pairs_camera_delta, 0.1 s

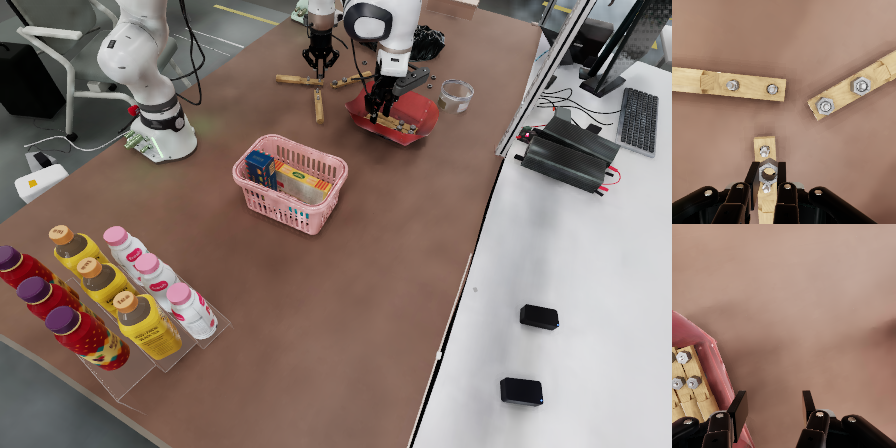R 132 -325 1086, -7 59 80, -74 51 -44, 50. L -58 -565 1355, -4 59 81, 100 -1 6, 19. Camera 852, 6 -59 -80

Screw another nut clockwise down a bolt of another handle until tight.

R: position x=+0 y=+0 z=+0 rotation rx=-0.1 ry=+0.0 rz=+0.0 grip=+1 | L: position x=-7 y=+1 z=-3 rotation rx=+0.2 ry=-0.7 rz=+0.9 grip=-19
